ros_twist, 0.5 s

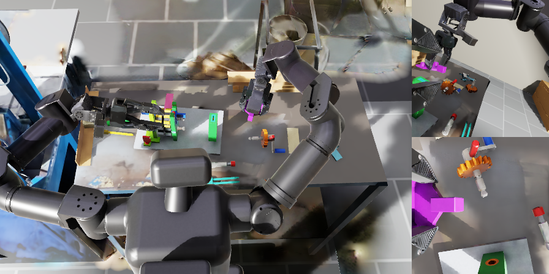R 492 -265 135, 7 5 -100, 32 95 6, 63. L 350 73 295, -2 -96 -26, -40 25 -88, 43. Camera -323 -65 1276, 52 -1 -85, -2 -100 0

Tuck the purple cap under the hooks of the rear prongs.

right_twist: {linear: {x: -0.051, y: 0.107, z: 0.052}, angular: {x: 0.07, y: 0.10, z: 0.02}}
right_gripper: {position: 0.048}
left_twist: {linear: {x: -0.012, y: -0.051, z: 0.014}, angular: {x: 0.02, y: 0.04, z: -0.07}}
left_gripper: {position: 0.044}
